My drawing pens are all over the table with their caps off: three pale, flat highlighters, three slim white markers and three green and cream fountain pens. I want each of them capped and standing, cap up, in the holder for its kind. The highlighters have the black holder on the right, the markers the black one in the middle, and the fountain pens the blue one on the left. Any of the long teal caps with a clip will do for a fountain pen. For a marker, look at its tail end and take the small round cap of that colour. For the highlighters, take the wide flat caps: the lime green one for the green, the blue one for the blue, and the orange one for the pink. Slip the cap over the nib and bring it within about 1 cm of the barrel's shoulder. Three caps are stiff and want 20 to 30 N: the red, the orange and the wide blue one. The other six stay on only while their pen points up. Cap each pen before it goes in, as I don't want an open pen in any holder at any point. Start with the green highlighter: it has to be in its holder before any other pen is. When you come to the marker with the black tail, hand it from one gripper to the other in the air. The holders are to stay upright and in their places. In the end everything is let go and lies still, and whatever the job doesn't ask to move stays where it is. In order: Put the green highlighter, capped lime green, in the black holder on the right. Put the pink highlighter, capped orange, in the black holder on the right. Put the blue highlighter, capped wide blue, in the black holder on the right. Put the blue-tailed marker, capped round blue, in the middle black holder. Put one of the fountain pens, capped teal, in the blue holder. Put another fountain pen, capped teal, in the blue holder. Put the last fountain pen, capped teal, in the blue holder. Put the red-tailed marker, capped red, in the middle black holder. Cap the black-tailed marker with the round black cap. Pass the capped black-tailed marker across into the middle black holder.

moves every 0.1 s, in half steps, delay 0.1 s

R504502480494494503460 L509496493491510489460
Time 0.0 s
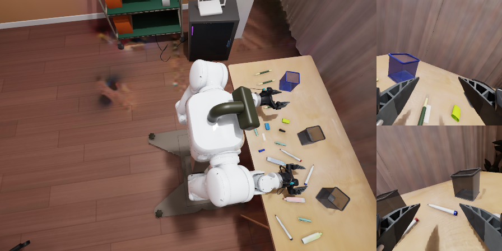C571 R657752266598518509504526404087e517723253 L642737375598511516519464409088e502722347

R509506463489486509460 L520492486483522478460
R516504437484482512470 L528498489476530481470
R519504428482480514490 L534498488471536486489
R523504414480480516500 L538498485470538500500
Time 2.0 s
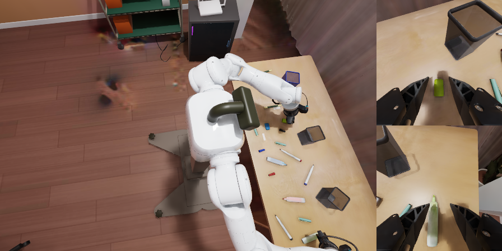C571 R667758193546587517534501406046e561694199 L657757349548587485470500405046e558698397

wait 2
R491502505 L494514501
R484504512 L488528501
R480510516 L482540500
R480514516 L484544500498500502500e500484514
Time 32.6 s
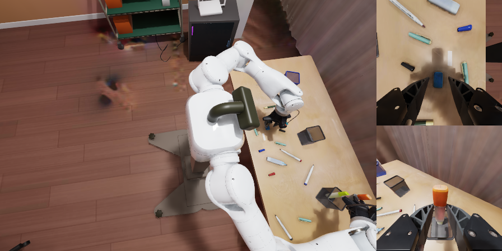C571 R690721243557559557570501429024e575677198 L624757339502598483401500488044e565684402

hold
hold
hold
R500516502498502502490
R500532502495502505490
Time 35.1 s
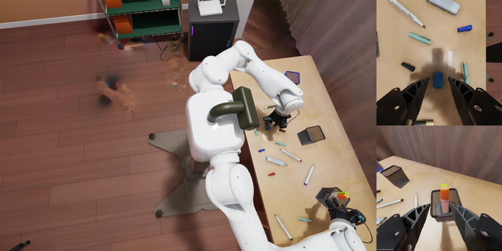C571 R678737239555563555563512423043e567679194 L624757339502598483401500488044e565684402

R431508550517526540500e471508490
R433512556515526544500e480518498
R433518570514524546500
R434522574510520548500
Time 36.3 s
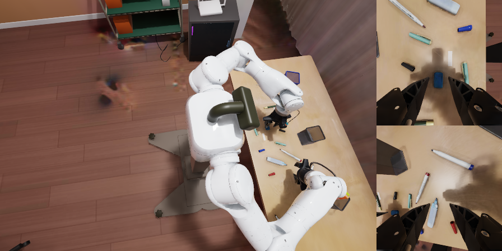C571 R642753278508595530489531406044e578689207 L624757339502598483401500488044e565684402

R465520552460528517500e565498577
R471516543458526511500e570472569
R486508516473512505500
R497500508492500501500
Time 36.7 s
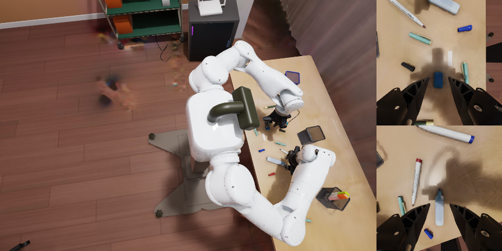C571 R635757287500600502468502405044e590689221 L624757339502598483401500488044e565684402

R500500496
hold
hold
R494514499 L498514500500504500500
R492530499 L498528502500506502500
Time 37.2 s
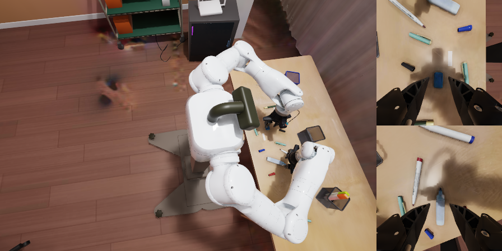C571 R635757287500600500468500405044e591688222 L624757339502598483401500488044e565684402

R490542499 L496540501
R490542499e506486499 L498544502500504500500
R492532499e512476498 L496534500
R501520490 L494524499
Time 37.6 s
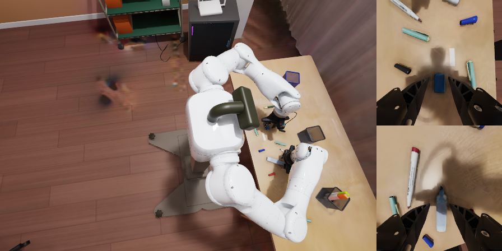C571 R633765288499600501468501405044e591688223 L624764339502598482400500492044e565686401

R503512494 L498514498
R502510498 L498512500
R500506500500502500460e508484499 L498508500500500502460
R498504500500502500460e508484499 L496504500500500502460
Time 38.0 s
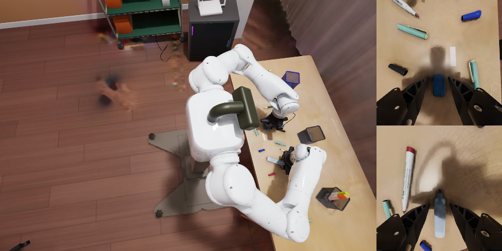C571 R633767287499600500467500406037e592686223 L624766339502598482400500492038e565687400

R500500496498500498469 L496502498500500500469
R500500496498500500476 L496502498500500500476
R500500496500500500476 L496502500500500500476
R500500498500500500476 L498502500500500500476
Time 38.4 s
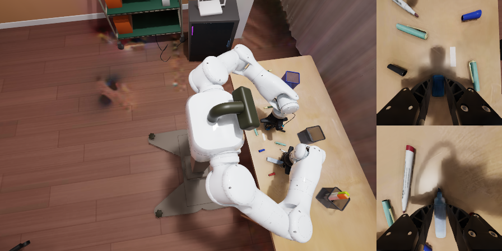C571 R633767287500600500467500406024e593685222 L624767339501598482400500492025e565687400

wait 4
R500488500 L498490500
R500476500 L498478500
R503460508513492494490 L501452490484500502490
R502452518524484487490e488466454 L504430480468500502490
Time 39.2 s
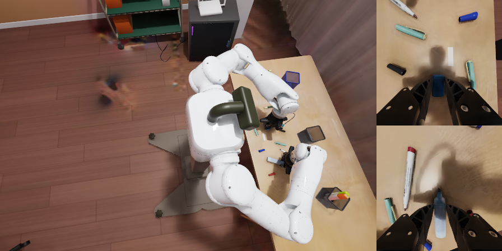C571 R633764288500600502468502405024e593683221 L623764338500598480400499492025e564687402

R500454520529476477490e477466441 L507414477452500500490
R499458524528472469490 L500408470444500499490
R493464525530470465490 L502402470438498494490
R488468531533468464490 L500398466435500492490
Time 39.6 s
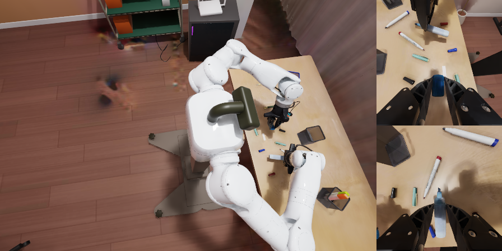C571 R634755293517596524488526404024e587678210 L623747332499585447400495494025e557686407

R486470529533470464490 L498396468433498492490
R484472530533470464490 L498396466431496489490
R482474528533468464490 L498400468431494489490
R482476528533468464490 L494406469431494491490
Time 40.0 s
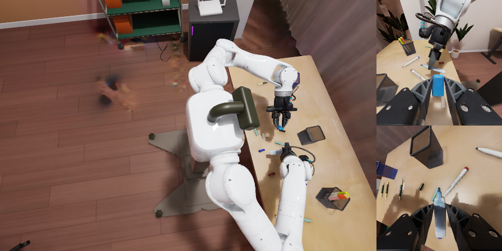C571 R632747301534579552521548415024e577676199 L622725324504548412400500495025e547689410

R482476528533466464490 L495414473433492492490
R480478528533464464490 L497424473434490494490
R483480524531464464490 L497442477442490497490e470554466
R481482520529464463490 L496458481450492498490e475554461
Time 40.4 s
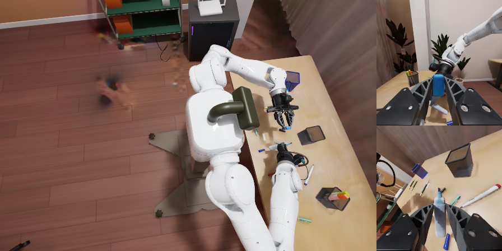C571 R629740308535551578556555439024e571676195 L621707317511501401401502489025e540696408

R481480520529460461490e493526505 L497486492470494498490
R481480522529458461490e504534517 L500514498492498501490
R485478522529460459490 L504516502
R485478522527460457490 L502512500
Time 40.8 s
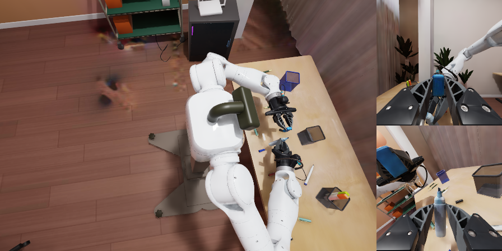C571 R625735313519523595585544472024e571680197 L620706316514484402401499486025e537703403

R485478520524460457490 L500504500
R488478519520462456490
R494478515517468460490
R494480513515472464490
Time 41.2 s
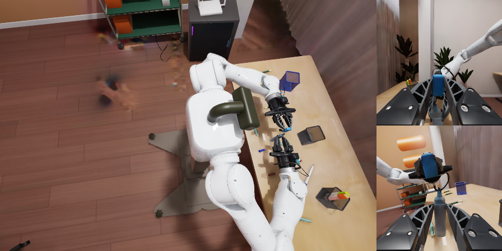C571 R620730317495504600599516505024e576686203 L620707316514484402401499486025e537703403

R499488508507484479490
R503494504501496494490
hold
hold
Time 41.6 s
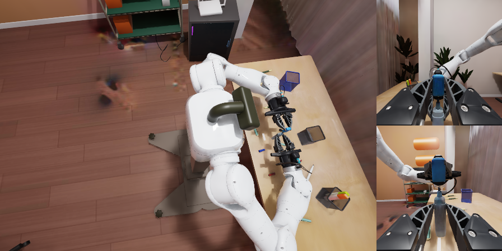C571 R620728319485501599599503515024e579687207 L620707316514484402401500486025e537703403

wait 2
L500500498
L500504496
L500508496
L502512498
L502512500
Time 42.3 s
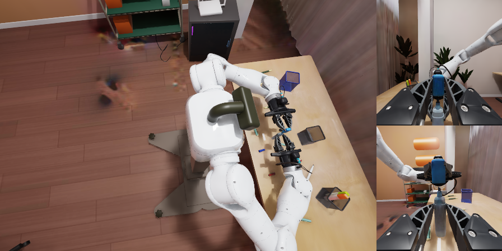C571 R620728319485501599599503515024e579687207 L620708315514484402401500486025e537704402

L500512500
L500514500
L500518500
L500520500
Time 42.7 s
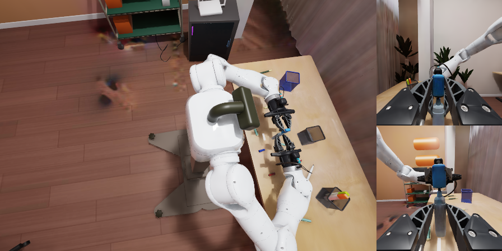C571 R620728319485501599599503515024e579687207 L621710315514484402401500486025e538704402

L500522500
L498524500
L498526500
L498530500
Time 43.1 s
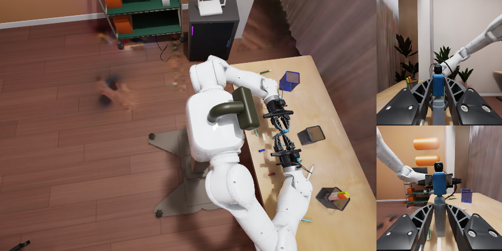C571 R620728319485501599599503515024e579687207 L621713315514484402401501486025e538705400

L500534500
L500538502
L500546502
R500492502 L500552502
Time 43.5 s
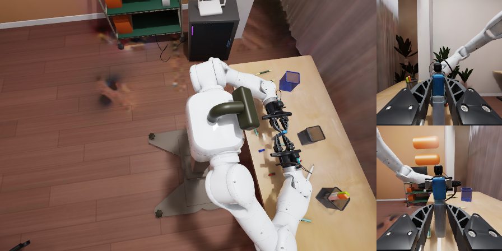C571 R620729318486502599599504514024e579687207 L620717315513482403401502486025e539707398

R500488504 L500556504505498507490
R499486506 L500554504505498507490
R499484506 L497552506507498507490
R499482506506498499490 L495548505510498503490
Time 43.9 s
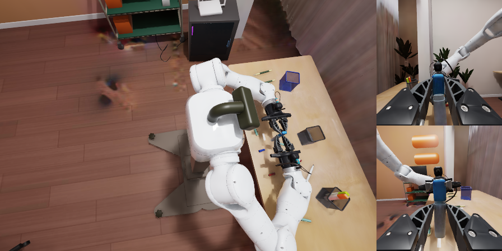C571 R620730318486503599599505514024e579687207 L621719315513479403401504486025e540708396

R497480508506498499490 L493544505510500499490
R499480508506500499490 L497544506508500513490
R499480508506500499490 L499542506507500527490
R499480508506498499490 L497540506506498517490
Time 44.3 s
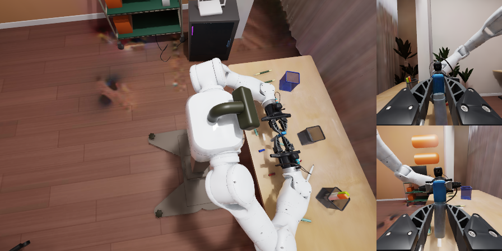C571 R620731317486503599599505514024e579688207 L621720315513480403401502487025e540708396

R499478508506498499490 L495538505508498501490
R499480508506498497490 L495524505508498501490
R499480508504498497490 L495508505507498505490
R499484508 L495498505507498505490
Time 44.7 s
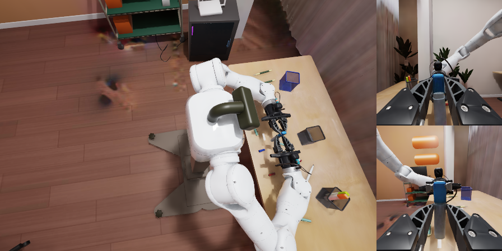C571 R620730318486502599599504514024e579688207 L621719315513480403401502486025e540708397

R500492504 L496494501507500505490
L496504500505500505490
R500506500 L498510500
R500508500 L498512500
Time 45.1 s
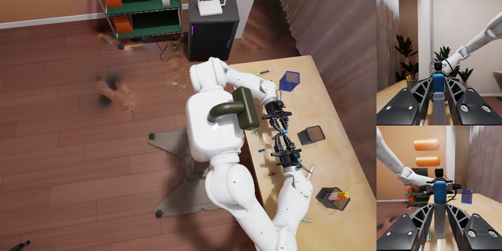C571 R620727319485500599599503515024e579687207 L621717315514483402401501486025e538706399

R500508500 L498512500
R500506498 L496510500
R500506498 L496510498
R500506498 L496510498
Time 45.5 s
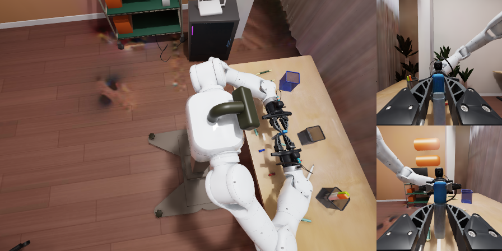C571 R620727319485500599599503515024e579687207 L621717316514483402401501486025e538706399

R500504498 L498508498
L498508498
L498506500
L498506500
L498506500
L498506500
L498504500
L498504500
L498504500
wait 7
R502500500488500499490
R502500500474500497490
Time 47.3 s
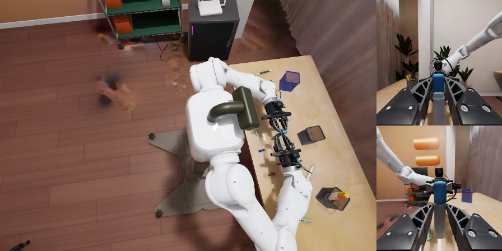C571 R620728319485503599599504515024e579686206 L621718315514484402401500486025e538707399

R502498500453498492490
R502498498437498488490
R502494498429496485490 L500496498
R502494498427496485490 L500496498
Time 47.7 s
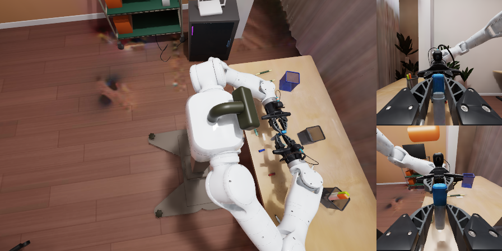C571 R620729318485540591599505514024e581677203 L621719315514484402401500486025e538707399

R502494502437496486490 L500496500
R501494504447496487490e545478540
R501494506473496493490e527494528
R501494508494498497490
